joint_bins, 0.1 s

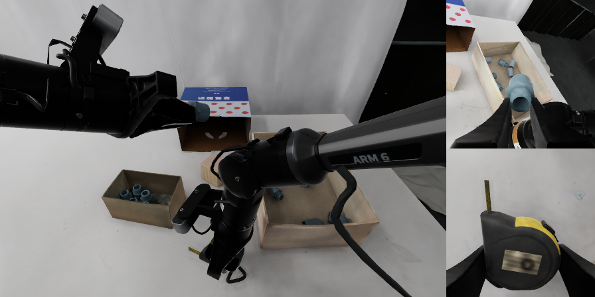R joints 48 101 -57 8 44 -20, 186 -32 54, 1 12 -99, 92 -40 -4, 67. L joints -38 61 -55 -13 27 -24, 229 32 325, 55 -69 -47, -44 -72 54, 18. Camera -33 -29 482, 77 1 -63, 1 -100 -1

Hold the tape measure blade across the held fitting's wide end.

128 130 131 129 122 127 67 128 128 128 128 128 128 0
